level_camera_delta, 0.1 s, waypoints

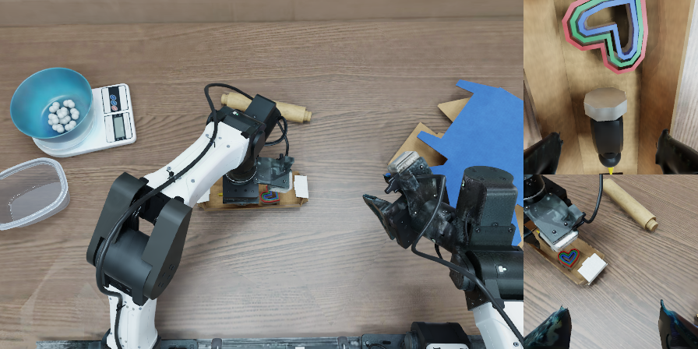R 185 683 230, -55 58 60, 75 2 66, 49. L -51 854 295, -3 100 -4, 1 -4 -100, 54. Camera 900, -1 93 36, 100 1 0

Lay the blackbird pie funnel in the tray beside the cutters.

R500499500499501501501 L508485507503498498516
